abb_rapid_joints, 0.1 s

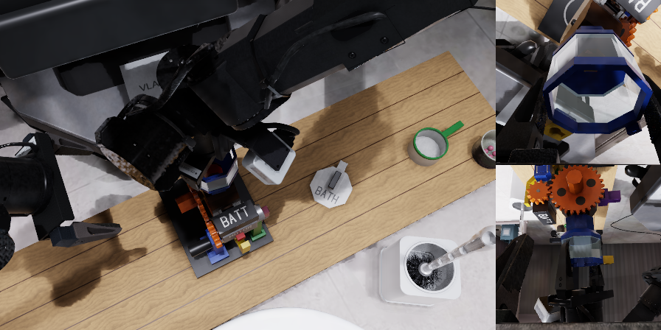R joints 36 87 -26 -25 9 111, 206 -108 378, -2 61 -79, -100 -6 -2, 100. L joints -63 113 -70 21 40 -95, 213 32 358, 5 1 -100, 67 -74 3, 64. Camera 427 4 912, -33 12 -94, 34 94 0
T_ROB_R: MoveAbsJ [36.1,87.4,-26.0,-25.4,9.1,111.0], vmax, fine, tool0;
T_ROB_R: g_MoveTo 99.6;
T_ROB_L: MoveAbsJ [-63.2,113.0,-70.3,20.9,40.5,-95.4], vmax, fine, tool0;
T_ROB_L: g_MoveTo 63.9;

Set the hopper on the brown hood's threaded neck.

T_ROB_R: g_MoveTo 100.7;
T_ROB_L: MoveAbsJ [-62.9,113.1,-70.0,20.6,40.2,-94.9], vmax, fine, tool0;
T_ROB_L: g_MoveTo 22.5;
